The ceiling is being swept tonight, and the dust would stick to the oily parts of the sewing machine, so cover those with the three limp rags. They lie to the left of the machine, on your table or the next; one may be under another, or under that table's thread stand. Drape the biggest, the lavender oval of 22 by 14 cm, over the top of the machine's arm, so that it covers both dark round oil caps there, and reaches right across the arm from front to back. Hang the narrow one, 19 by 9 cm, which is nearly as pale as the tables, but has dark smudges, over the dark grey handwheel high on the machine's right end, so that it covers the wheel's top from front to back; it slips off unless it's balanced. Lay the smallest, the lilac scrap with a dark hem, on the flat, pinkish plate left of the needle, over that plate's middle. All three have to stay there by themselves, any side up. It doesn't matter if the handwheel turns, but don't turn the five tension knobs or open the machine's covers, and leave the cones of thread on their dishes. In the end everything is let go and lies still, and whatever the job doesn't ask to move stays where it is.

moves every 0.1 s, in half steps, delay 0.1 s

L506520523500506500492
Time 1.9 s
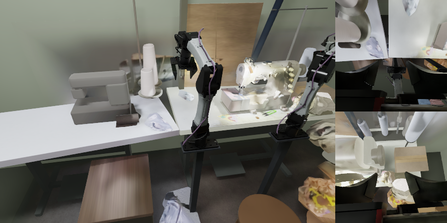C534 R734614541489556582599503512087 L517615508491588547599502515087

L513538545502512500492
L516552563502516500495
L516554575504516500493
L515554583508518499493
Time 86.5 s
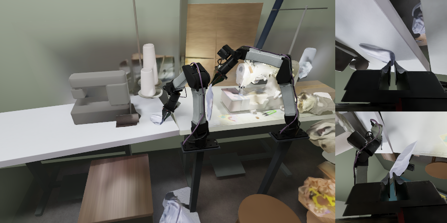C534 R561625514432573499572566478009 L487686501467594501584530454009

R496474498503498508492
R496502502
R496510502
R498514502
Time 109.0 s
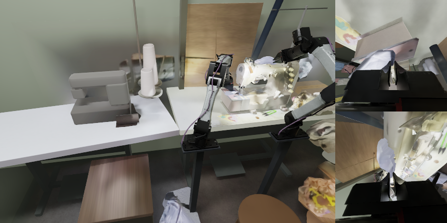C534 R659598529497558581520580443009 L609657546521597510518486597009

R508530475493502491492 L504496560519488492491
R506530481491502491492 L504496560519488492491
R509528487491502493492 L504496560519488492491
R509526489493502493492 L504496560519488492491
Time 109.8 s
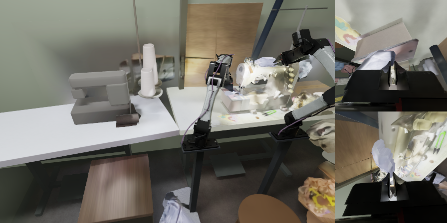C534 R659602526500561580523578441009 L609657546521597509518487597009

R504506496 L504496560519488492491
L504496560519488492491
L504496560519488492491
L504496560519488492491
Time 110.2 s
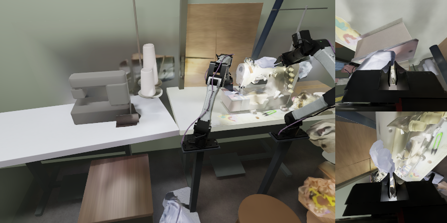C534 R660602526501561579523577441009 L609657546521597509518487597009

L504496560519488492491
L506496558519488492491
L516494541515494490491
L514496501
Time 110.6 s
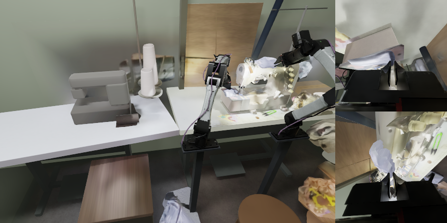C534 R660602526501561579523577441009 L608657557524595522509476597009

L506500481496506500491
L501504474492508503491
L501504474492506503491
L500504476492506503491
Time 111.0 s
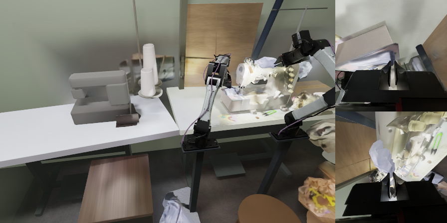C534 R660602526501561579523577441009 L609657558525594523508474596009

L498504478492506503491
L496502482494504503491
L497500486
L497500490
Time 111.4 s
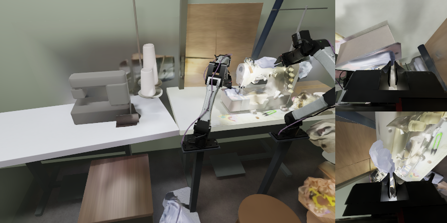C534 R660602526501561579523577441009 L609657556524595521510476597009

L499498494
L500498496
hold
hold
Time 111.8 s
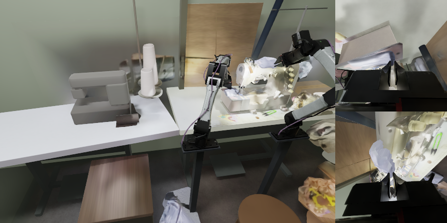C534 R660602526501561579523577441009 L609657555524595520511477597009

hold
R500516498498500500492 L498496502500500500533
R499532494496500498492 L499494506500500500533
R499542492496502498492 L497492510500500500526
R501538492500502498492 L498488516
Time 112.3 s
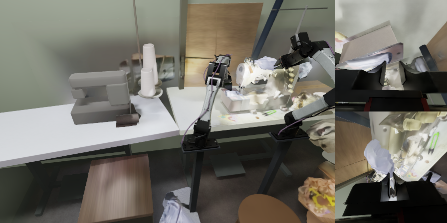C534 R660608524501565576525574437009 L609657555524595519511478597040

R502516500 L498494518
R503500506506504501492 L497506514
R499486510506504503522 L491498507
R497486510507504505522 L484480504
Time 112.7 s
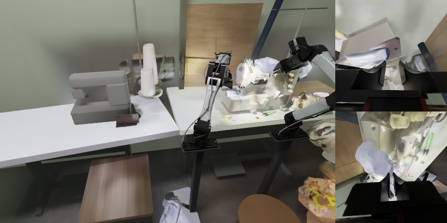C534 R660612523503566575527572436012 L609653555524595520512476596041

R497486510507504505518 L480460504
R499486510507504505500 L476450500
R499472494507504505500 L470454497
R500462478506502503500 L463460494494498503500
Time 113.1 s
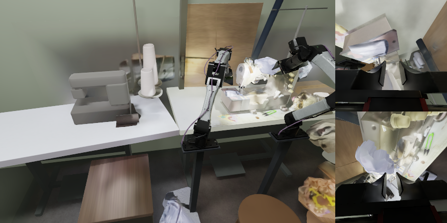C534 R660612523503565576526573437030 L608642555526594523512473596041

R502448462506502503505 L450468485496498502500
R507446449502502502505 L439472478500498500500
R514448442504504500505 L431464471504498498500
R516450442504504498500 L429430473516498494500
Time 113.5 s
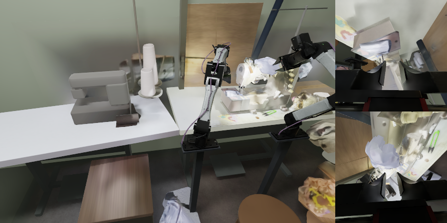C534 R658602519499559580525578443035 L600642550523596516512481597041

R518446444510506497500 L434406483525498489500
R523438449516508496500 L436410486527500489500
R528458463512510497500 L459442496519500492500
R534486480504514496500 L479470508514500495500
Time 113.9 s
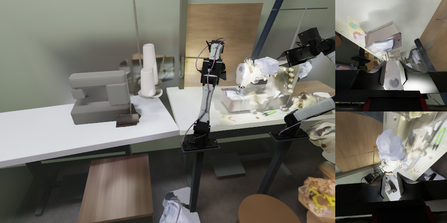C534 R656590511493550586525584453036 L590629544527593524510472596041

R535506490497516494500 L495488515510500497500
R527508491495510494500 L500492516508500497500
R523508490495508494500 L498492516510500497500
R519506490496504496500 L498490516510500497500
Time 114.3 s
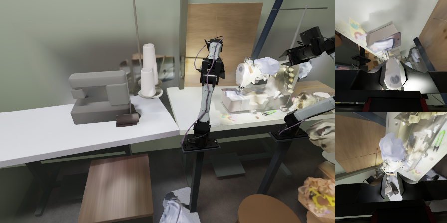C534 R659590511499550586524584451036 L589629544527593525511472595041

R515504490 L497492514508498497500
R509502493 L497488512508498499500
R503500494 L497490506
L496492502
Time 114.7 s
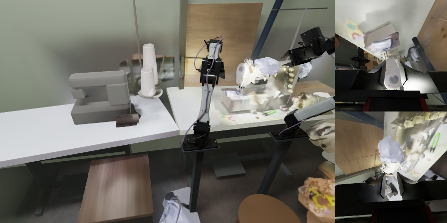C534 R661591510501551586524583450036 L590629546528592527511469594041

L496492500
L496496498
R496500498
R496500498
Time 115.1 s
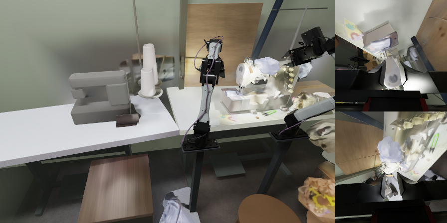C534 R661591510502551586523583450036 L589627546529592528511468594041

R496500498
R496500500
hold
hold
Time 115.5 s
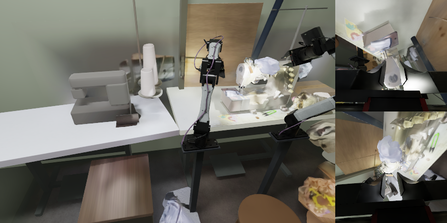C534 R661591510501552586524583450036 L589628546529592528511468594041

hold
hold
hold
hold
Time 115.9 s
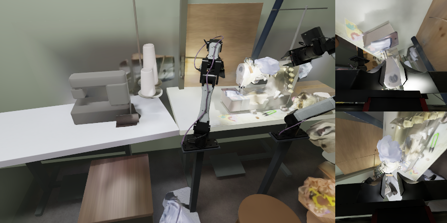C534 R661591510500552585524583450036 L589628546529592528511468594041

hold
hold
hold
hold
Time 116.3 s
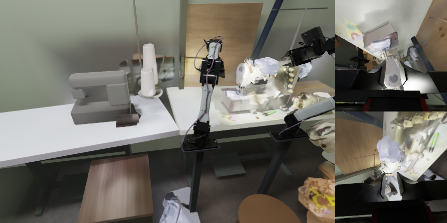C534 R661591510500552585524583450036 L589628546528592528511468594041

hold
hold
hold
hold
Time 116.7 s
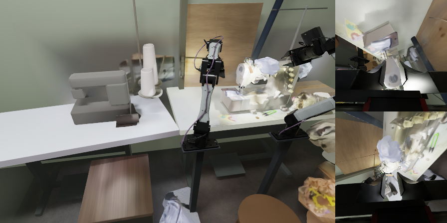C534 R661591510500552585524583450036 L589628546528592528511468594041

done
